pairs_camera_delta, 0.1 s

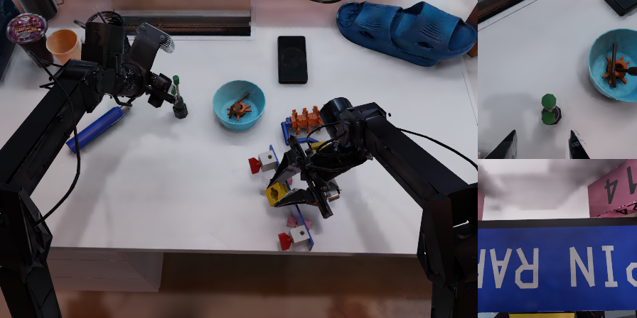R 72 69 820, -73 51 45, 32 84 -44, 34. L -156 -156 868, 40 -14 90, 82 49 -29, 34. Camera 843, -3 -46 -89

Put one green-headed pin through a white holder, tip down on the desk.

R: position x=+0 y=-1 z=-1 rotation rx=+0.2 ry=-0.1 rz=+0.1 grip=-11 | L: position x=+6 y=-3 z=+7 rotation rx=+0.0 ry=+0.1 rz=+0.1 grip=-1
